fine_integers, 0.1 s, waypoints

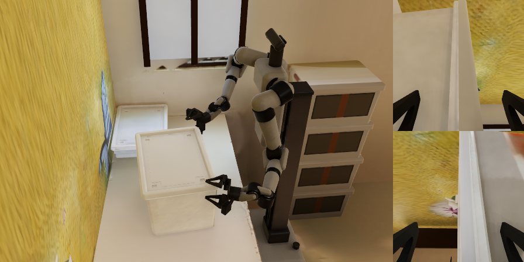R 384 -49 290, 82 58 -1, 0 -1 -100, 89. L 337 403 270, 95 -31 0, 0 0 100, 89. Camera 504 1585 1381, -8 -82 -56, -100 10 0
38400,-4868,28994,-14501,7398,-7517,8873,33728,40344,27035,13431,9710,9751,8862

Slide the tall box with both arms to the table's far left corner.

38391,-4569,29226,-14299,7642,-7810,9000,33870,39850,26969,13457,9558,9516,9000
